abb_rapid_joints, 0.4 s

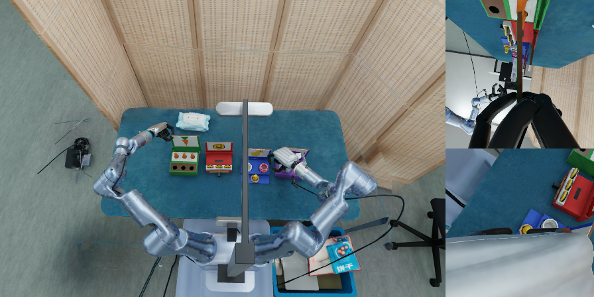R joints 64 -42 -20 -114 -78 60 19, 368 -188 249, -20 55 -81, 87 48 12, 18, tips -6 99 110, -24 114 139, -25 80 84, -39 82 69, -57 80 62. L joints -53 -54 -8 -59 139 27 -114, 519 298 230, -10 -90 -43, 99 -3 -16, 6, tips 22 96 106, 53 104 134, 46 80 85, 53 84 62, 67 80 48. Camera -134 30 1366, 47 1 -88, 3 -100 0
T_ROB_R: MoveAbsJ [63.7,-42.2,-19.9,-114.2,-77.9,60.0,18.8], vmax, fine, tool0;
T_ROB_R: g_MoveTo 18.0;
T_ROB_R: Set_thumb [-6.0,99.2,109.7];
T_ROB_R: Set_index [-24.3,113.9,138.6];
T_ROB_R: Set_middle [-24.6,80.2,83.5];
T_ROB_R: Set_ring [-39.3,82.2,69.3];
T_ROB_R: Set_little [-56.7,79.8,61.6];
T_ROB_L: MoveAbsJ [-52.7,-53.8,-8.4,-59.2,138.5,27.5,-113.7], vmax, fine, tool0;
T_ROB_L: g_MoveTo 5.7;
T_ROB_L: Set_thumb [21.8,96.1,105.7];
T_ROB_L: Set_index [53.4,103.6,133.7];
T_ROB_L: Set_middle [46.2,79.8,84.6];
T_ROB_L: Set_ring [53.2,84.4,62.1];
T_ROB_L: Set_little [66.8,80.3,48.2];

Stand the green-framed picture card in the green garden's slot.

T_ROB_R: MoveAbsJ [48.4,-53.5,-19.2,-119.2,-75.5,79.5,-6.1], vmax, fine, tool0;
T_ROB_R: g_MoveTo 23.8;
T_ROB_R: Set_thumb [-5.7,99.5,108.9];
T_ROB_R: Set_ring [-39.2,82.2,69.3];
T_ROB_L: MoveAbsJ [-41.4,-63.0,-22.8,-54.1,133.6,26.5,-94.0], vmax, fine, tool0;
T_ROB_L: g_MoveTo 0.0;
T_ROB_L: Set_index [53.3,103.5,133.7];
